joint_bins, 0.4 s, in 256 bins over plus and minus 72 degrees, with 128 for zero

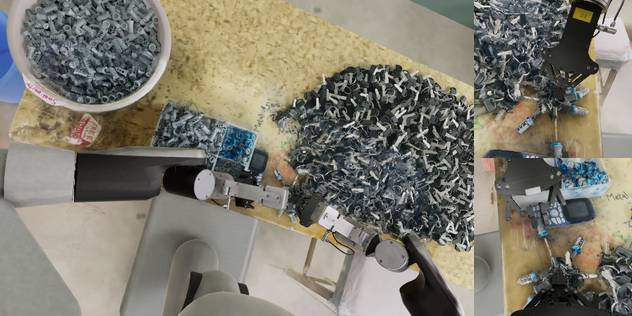R joints -1 74 -31 -126 29 23 30, 286 -121 41, 22 65 -73, 97 -22 9, 0. L joints -64 50 100 -118 -52 27 -9, 279 -18 33, 10 -71 -70, -99 -14 0, 11. Camera 265 189 804, 10 -17 -98, 30 -93 19

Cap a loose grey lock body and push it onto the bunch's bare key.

128 128 128 128 128 128 128 0 131 127 128 131 130 121 128 0
